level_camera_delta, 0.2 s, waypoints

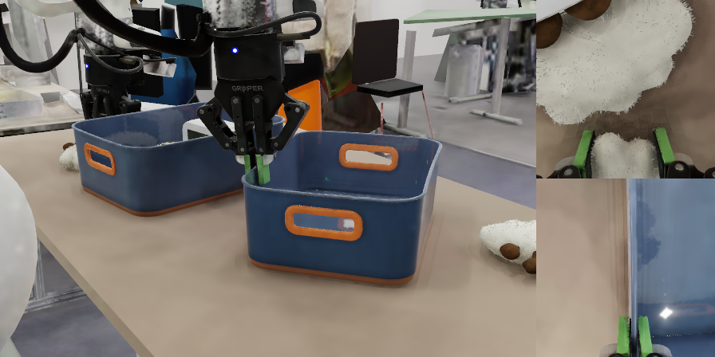R -10 238 778, 8 100 -3, 95 -8 -30, 4. L -260 309 1139, 1 100 0, 73 -1 -68, 44. Camera 327, 0 30 95, 100 -1 0

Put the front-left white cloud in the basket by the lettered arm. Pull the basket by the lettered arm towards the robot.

R470499482500500500496 L500500500501500500460
